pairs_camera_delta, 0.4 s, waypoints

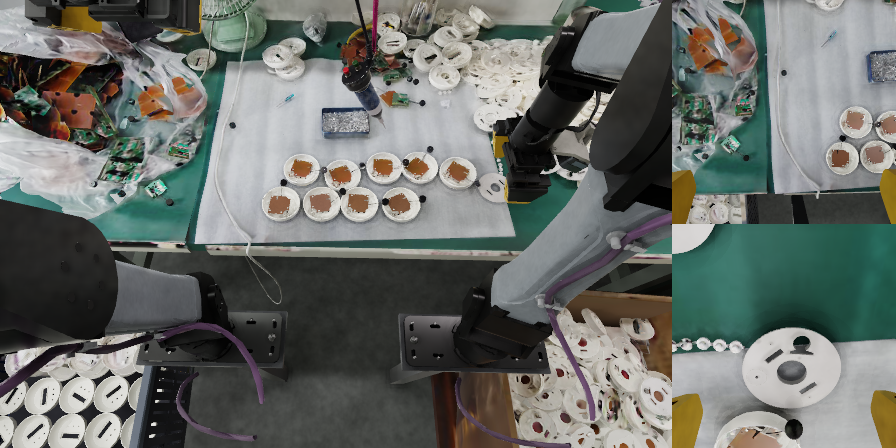R 297 -88 622, -1 47 88, -2 88 -47, 83. L -212 -218 385, 3 -3 100, 100 3 -3, 93. Camera 768, 0 -45 -89

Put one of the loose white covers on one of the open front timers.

R: position x=-6 y=+3 z=-2 rotation rx=+0.7 ry=+0.0 rz=-0.1 grip=+1 | L: position x=+0 y=+0 z=+0
